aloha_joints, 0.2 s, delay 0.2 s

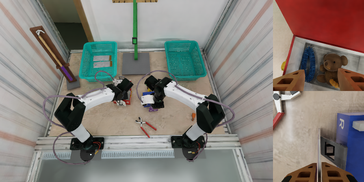R joints 42 90 66 -63 -5 -54, 206 -111 92, -2 10 -99, 100 9 -1, 3. L joints -43 94 59 -35 -23 -47, 301 114 67, 48 8 -87, 14 -99 -1, 39. Camera -172 -3 950, 49 0 -87, -1 -100 -1
[-0.758, 1.641, 1.029, -0.619, -0.397, -0.819, 0.41, 0.724, 1.569, 1.147, -1.092, -0.093, -0.948, 0.03]

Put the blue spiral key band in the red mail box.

[-0.768, 1.582, 1.166, -0.824, -0.397, -0.843, 0.32, 0.717, 1.574, 1.153, -1.085, -0.082, -0.954, 0.00]
